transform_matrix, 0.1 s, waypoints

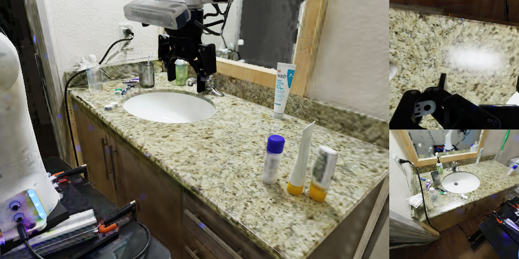R 336 -170 202, 11 7 -99, 0 100 7, 87. Camera -92 -580 377, 67 60 -43, 67 -74 2
matrix: -0.994 -0.004 0.106 0.336 0.003 0.998 0.070 -0.170 -0.106 0.070 -0.992 0.202; gripper: 0.087

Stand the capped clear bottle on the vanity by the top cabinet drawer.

matrix: -0.994 -0.004 0.106 0.336 0.003 0.998 0.070 -0.156 -0.106 0.070 -0.992 0.202
